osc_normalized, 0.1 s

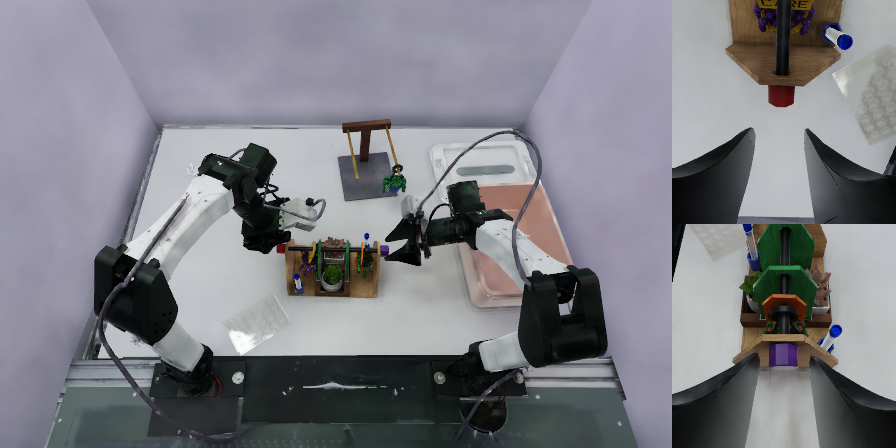R 258 -118 135, 3 94 -34, 100 -4 -1, 44. L 267 155 149, 1 -35 -94, -100 -2 0, 45. Camera -174 6 948, 52 0 -86, 0 -100 0

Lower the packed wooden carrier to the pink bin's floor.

[0.000, -0.013, 0.021, -0.007, -0.001, -0.002, 0.03, 0.023, 0.125, -0.033, 0.003, 0.006, 0.105, 0.01]
